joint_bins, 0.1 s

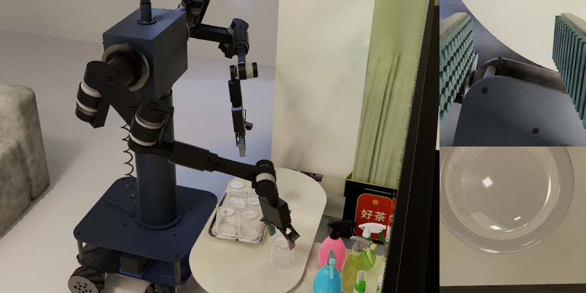R joints -21 61 -48 95 58 -43, 627 -266 95, 15 25 -96, 85 -53 0, 82. L joints 22 52 -108 118 -82 92, 349 193 134, 12 3 -99, 27 -96 0, 40. Torso joints 11. Base. Camera 930 -1840 1408, -27 82 -51, 95 32 0

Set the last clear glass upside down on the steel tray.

125 131 134 128 125 125 255 128 128 128 128 128 128 121 128 128 128 128
